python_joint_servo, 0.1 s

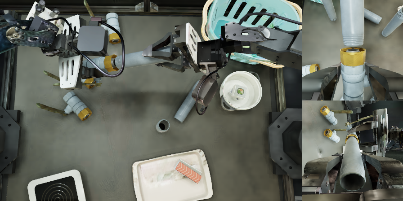R joints -34 -3 27 78 32 -178, 188 -12 240, -2 90 -43, 11 43 90, 33. L joints 35 -7 25 -28 47 54, 186 99 183, -1 -58 -81, -100 1 1, 37. Camera 15 -5 734, 15 -2 -99, 1 -100 2
right.servo_j([-0.599, -0.054, 0.469, 1.367, 0.559, -3.099])
right.gripper.move(0.033)
left.servo_j([0.613, -0.127, 0.434, -0.487, 0.819, 0.944])
left.gripper.move(0.037)

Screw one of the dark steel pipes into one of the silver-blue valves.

right.servo_j([-0.596, -0.053, 0.473, 1.383, 0.551, -3.112])
right.gripper.move(0.000)
left.gripper.move(0.000)
